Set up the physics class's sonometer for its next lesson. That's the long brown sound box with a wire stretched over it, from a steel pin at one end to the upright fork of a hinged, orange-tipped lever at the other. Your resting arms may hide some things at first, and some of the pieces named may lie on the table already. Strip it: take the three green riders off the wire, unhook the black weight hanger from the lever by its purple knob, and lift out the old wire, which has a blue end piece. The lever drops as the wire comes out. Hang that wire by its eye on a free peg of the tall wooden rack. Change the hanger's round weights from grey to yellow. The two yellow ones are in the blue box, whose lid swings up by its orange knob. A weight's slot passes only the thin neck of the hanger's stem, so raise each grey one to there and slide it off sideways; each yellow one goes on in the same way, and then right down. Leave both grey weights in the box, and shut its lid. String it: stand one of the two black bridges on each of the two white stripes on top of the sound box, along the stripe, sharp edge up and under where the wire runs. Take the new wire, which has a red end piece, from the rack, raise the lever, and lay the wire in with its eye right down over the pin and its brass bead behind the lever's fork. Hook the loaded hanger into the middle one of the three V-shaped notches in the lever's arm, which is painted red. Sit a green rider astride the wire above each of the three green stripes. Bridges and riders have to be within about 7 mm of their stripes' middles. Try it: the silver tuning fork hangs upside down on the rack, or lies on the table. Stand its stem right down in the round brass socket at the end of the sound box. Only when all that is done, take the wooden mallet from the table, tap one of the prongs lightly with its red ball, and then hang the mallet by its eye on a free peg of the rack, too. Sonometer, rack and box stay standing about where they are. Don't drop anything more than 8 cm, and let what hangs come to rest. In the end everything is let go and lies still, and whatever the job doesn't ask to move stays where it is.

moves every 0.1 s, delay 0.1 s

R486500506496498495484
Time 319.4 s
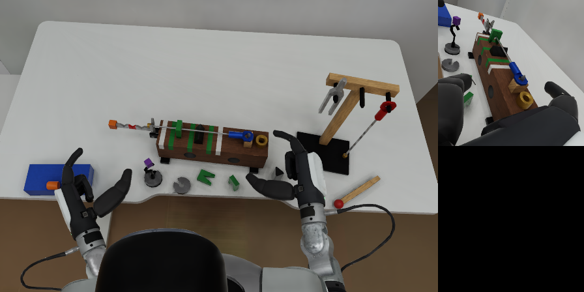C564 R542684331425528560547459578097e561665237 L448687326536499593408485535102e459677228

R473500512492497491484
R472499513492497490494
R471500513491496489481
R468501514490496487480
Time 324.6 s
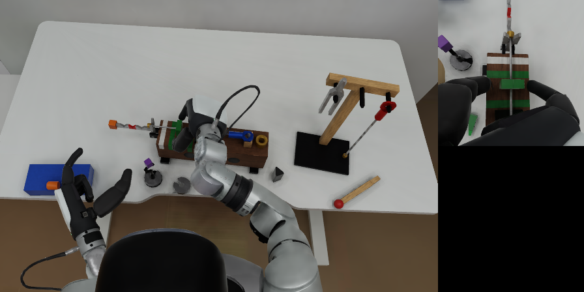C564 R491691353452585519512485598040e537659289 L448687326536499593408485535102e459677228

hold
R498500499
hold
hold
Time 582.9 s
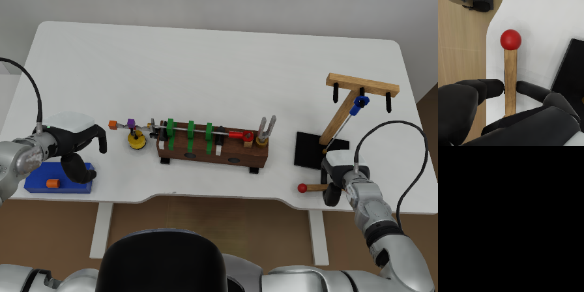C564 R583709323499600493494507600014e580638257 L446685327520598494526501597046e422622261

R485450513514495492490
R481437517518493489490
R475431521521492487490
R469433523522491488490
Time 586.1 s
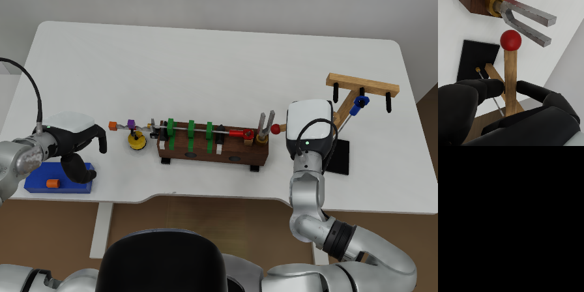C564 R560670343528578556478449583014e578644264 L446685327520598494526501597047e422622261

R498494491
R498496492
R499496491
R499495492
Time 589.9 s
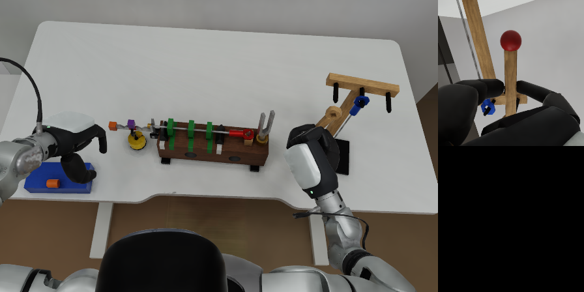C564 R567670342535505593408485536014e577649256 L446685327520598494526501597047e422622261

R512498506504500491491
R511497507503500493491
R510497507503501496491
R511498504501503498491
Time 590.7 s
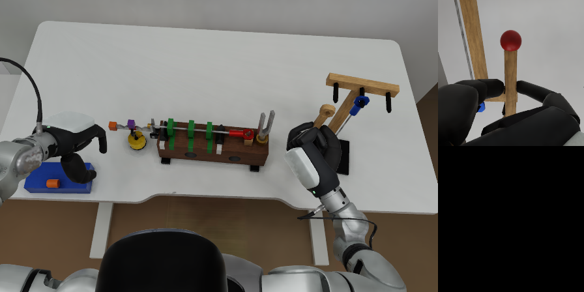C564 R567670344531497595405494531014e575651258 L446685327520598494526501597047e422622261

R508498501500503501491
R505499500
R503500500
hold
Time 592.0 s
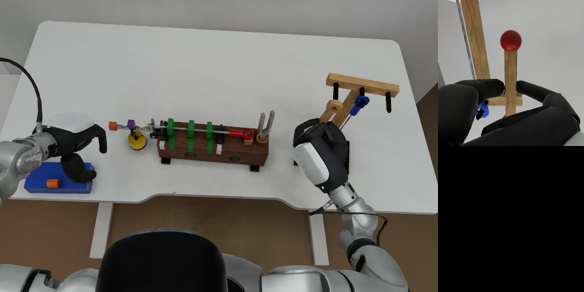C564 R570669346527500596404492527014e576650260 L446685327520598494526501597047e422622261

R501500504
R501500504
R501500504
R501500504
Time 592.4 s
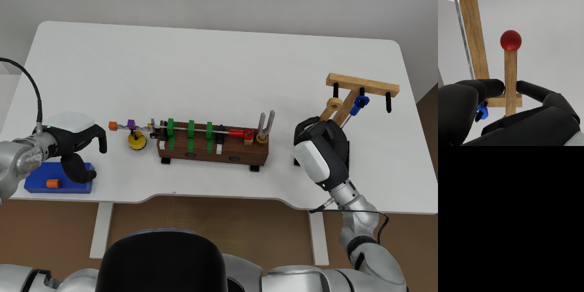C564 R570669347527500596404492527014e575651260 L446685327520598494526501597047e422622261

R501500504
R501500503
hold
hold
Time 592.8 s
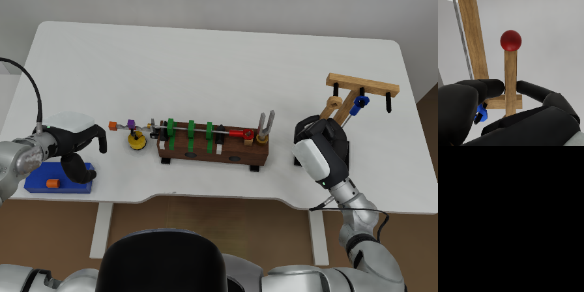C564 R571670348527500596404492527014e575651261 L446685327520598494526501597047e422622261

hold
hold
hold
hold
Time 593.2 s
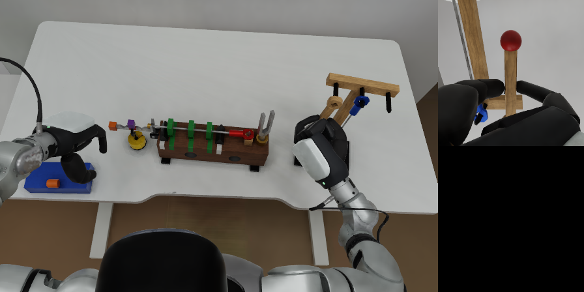C564 R571670348528500596404492527014e575651261 L446685327520598494526501597047e422622261

hold
R501500503
R502500507500500499491
R503501508
R504501508500499498491
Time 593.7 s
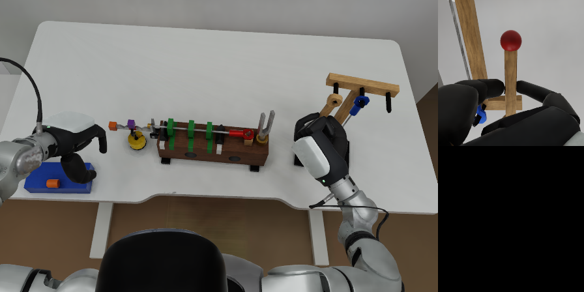C564 R571669350527499596404492527014e574652263 L446685327520598494526501597047e422622261

R503502506
R504501506
R503501506499499499491
R503501505
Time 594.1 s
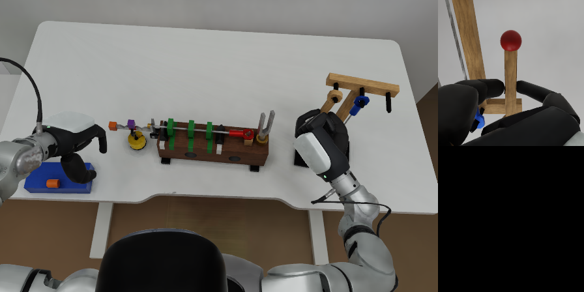C564 R572669352526499597404493526014e573653265 L446685327520598494526501597047e422622261

R503502503
R501502501
hold
hold
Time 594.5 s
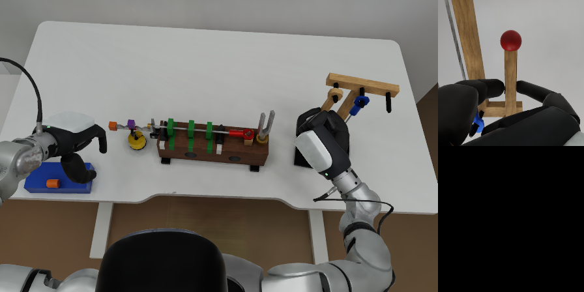C564 R572670353526499597404494526014e572653266 L446685327520598494526501597047e422622261

hold
R500500500500500499529
R500500500500500499529
R500500500500500499518
R500500500500500499506
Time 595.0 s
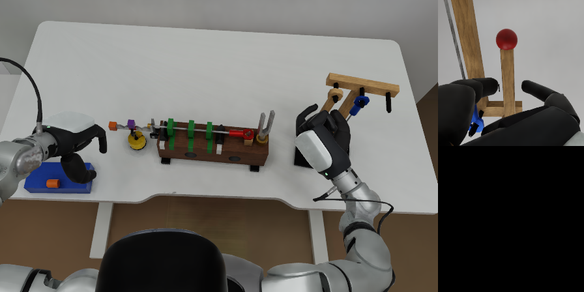C564 R572670353526499597404494525031e572653266 L446685327520598494526501597047e422622261

R499501500
hold
R500501500
R498501493
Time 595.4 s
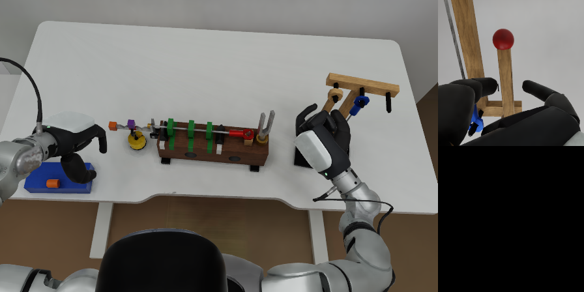C564 R572670353526499597403495525032e573653266 L446685327520598494526501597047e422622261

R497500487500500501500
R494501479
R494501477
R495504476
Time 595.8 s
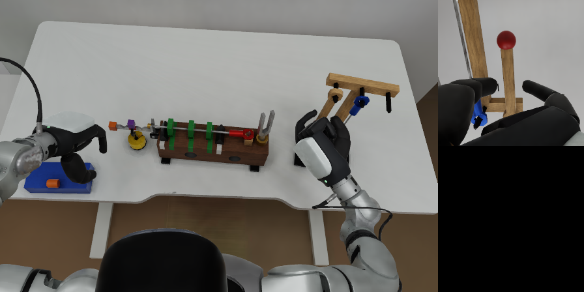C564 R571671347526500597404494526032e574652262 L446685327520598494526501597047e422622261

R496506479
R498507482
R499506485
R499506487
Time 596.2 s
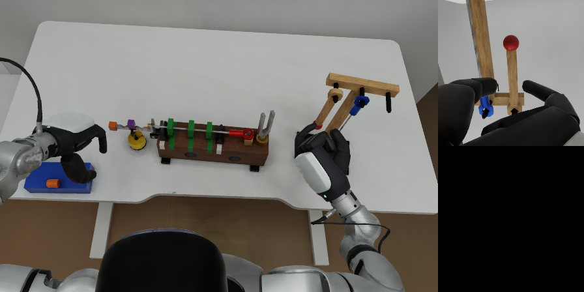C564 R571673341526499597404494526032e575652257 L446685327520598494526501597047e422622261

R500505489
R500505490
R502504491
R501505491
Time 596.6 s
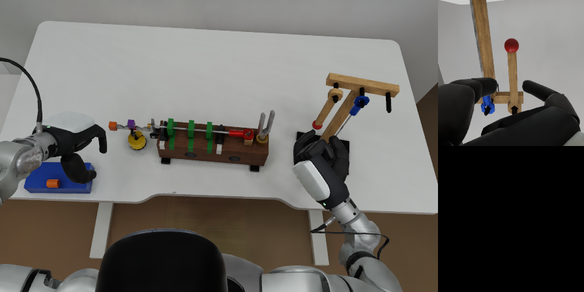C564 R570674338525499597403494525032e575653255 L446685327520598494526501597047e422622261

R501504491
R501504493
R502502496
R502502498
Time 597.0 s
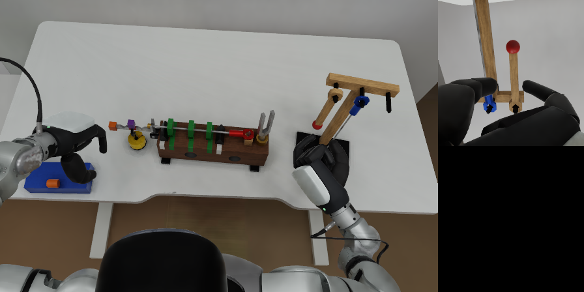C564 R570675336525498597403494525032e575653254 L446685327520598494526501597047e422622261

R502502498
R502502498
R502502498
R501501498
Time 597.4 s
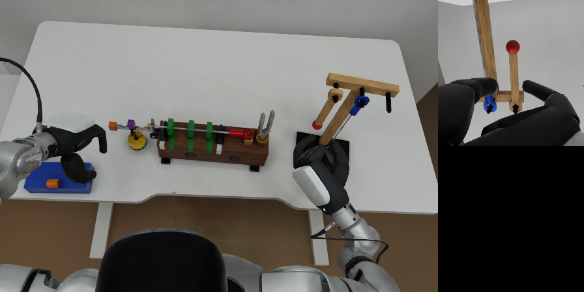C564 R570675336525498597403494525032e575653254 L446685327520598494526501597047e422622261

hold
hold
hold
hold
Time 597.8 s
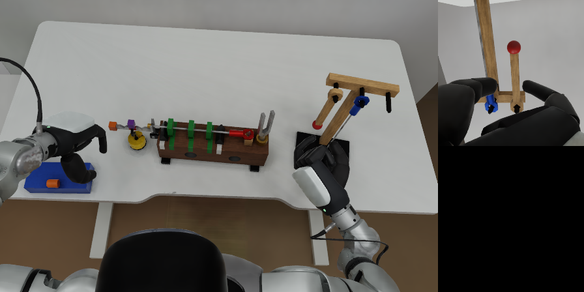C564 R571675336526499597404493526032e575653254 L446685327520598494526501597047e422622261

hold
hold
hold
hold
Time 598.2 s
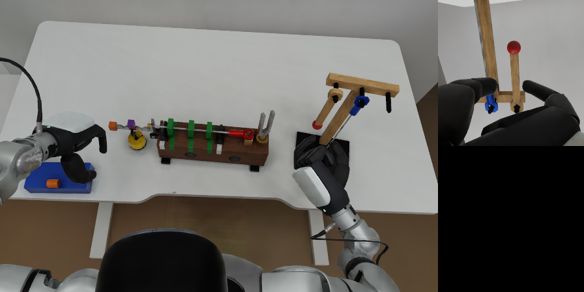C564 R570675335526499597404493526032e575653254 L446685327520598494526501597047e422622261

hold
hold
hold
hold
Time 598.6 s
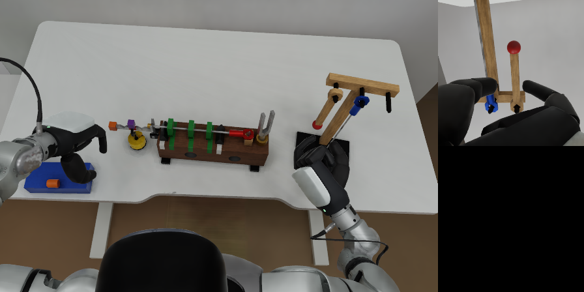C564 R570675335526499597404493526032e575653254 L446685327520598494526501597047e422622261

hold
hold
hold
hold
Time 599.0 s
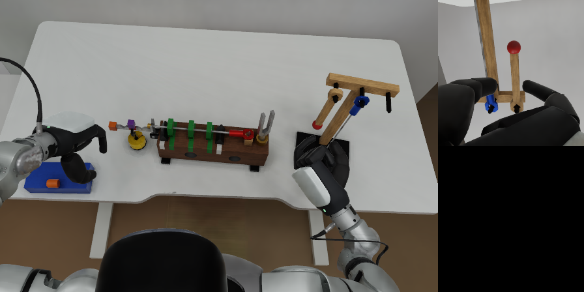C564 R570675335526499597404493526032e575653254 L446685327520598494526501597047e422622261

done
